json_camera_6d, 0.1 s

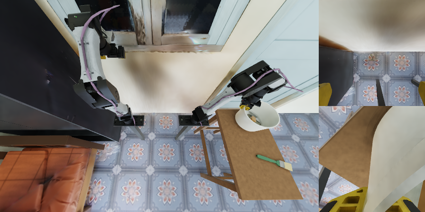R 584 13 721, -1 63 78, 79 48 -38, 5. L -262 -279 586, -2 -2 100, 100 -2 2, 94. Camera 770, 1 -45 -89
{"right": {"position": [0.584, 0.013, 0.721], "rotation": [0.613, -0.609, 0.503, 0.790, 0.482, -0.380], "gripper": 0.005}, "left": {"position": [-0.262, -0.279, 0.586], "rotation": [-0.021, -1.000, -0.021, 1.000, -0.021, 0.017], "gripper": 0.094}}

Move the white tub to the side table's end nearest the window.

{"right": {"position": [0.581, 0.023, 0.746], "rotation": [0.611, -0.604, 0.512, 0.791, 0.486, -0.372], "gripper": 0.000}, "left": {"position": [-0.262, -0.279, 0.586], "rotation": [-0.021, -1.000, -0.022, 1.000, -0.021, 0.017], "gripper": 0.094}}
